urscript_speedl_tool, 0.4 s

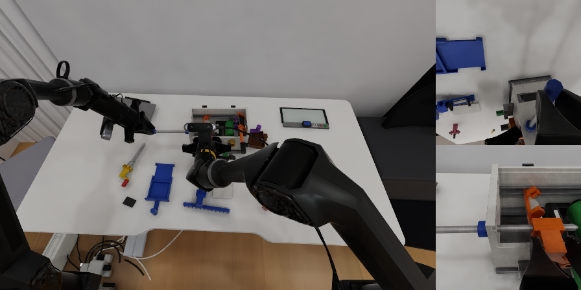R -32 576 403, 1 50 86, 100 -2 0, 29. L -225 566 426, 48 87 13, 0 -15 99, 14. Camera 684, 0 84 54, 100 0 0

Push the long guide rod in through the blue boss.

speedl(in_tool([0.008, 0.001, -0.034, 0.00, 0.00, 0.00]), a=5) # right
rq_move(184) # right
speedl(in_tool([0.000, 0.000, 0.000, 0.00, 0.00, 0.00]), a=5) # left
rq_move(255) # left
